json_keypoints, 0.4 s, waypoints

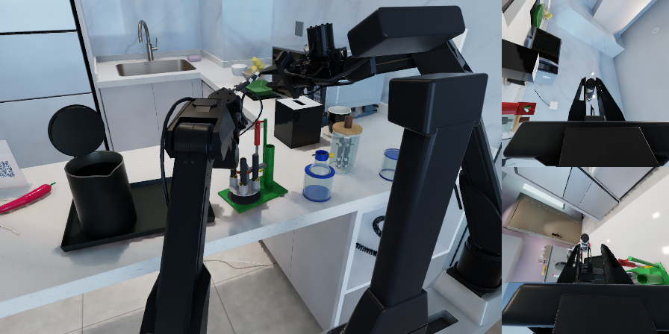R 497 -45 317, 87 43 -25, 2 -52 -85, 34. L 532 46 274, 90 -36 24, -2 53 85, 17. Camera -278 333 533, 80 -34 -49, -39 -92 0
{"right": {"points": [393.1, -97.1, 346.1, 496.6, -30.7, 339.7, 497.7, -59.2, 293.3]}, "left": {"points": [423.7, 89.7, 244.7, 531.3, 55.8, 289.6, 531.9, 36.3, 258.2]}}

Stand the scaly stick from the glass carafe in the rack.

{"right": {"points": [393.7, -98.0, 346.0, 497.4, -31.7, 340.3, 498.4, -61.0, 292.7]}, "left": {"points": [427.1, 90.6, 234.7, 535.6, 52.3, 270.1, 535.7, 42.0, 253.0]}}
